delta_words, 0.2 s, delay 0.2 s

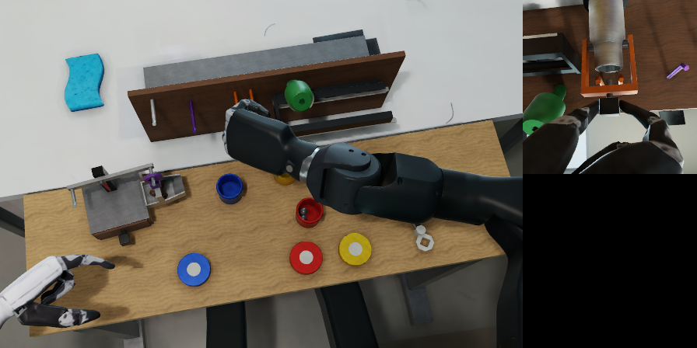R -19 826 356, -10 60 80, -99 -6 -9, 19, tips 6 97 171, 8 136 185, -6 95 121, -25 98 124, -43 98 120. L -238 856 94, 91 34 -23, 25 -1 97, 62, tips 4 104 165, 4 186 166, 14 112 108, 34 115 106, 51 120 104. Camera 1021, 0 95 31, 100 0 0

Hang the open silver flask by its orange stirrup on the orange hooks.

R left 2 down 2 away 19 tipaway 0 close 19t500500500i500500500 L left 3 up 1 away 2 ccw 1 tipleft 1 open 3t500500500i500500500m500500500
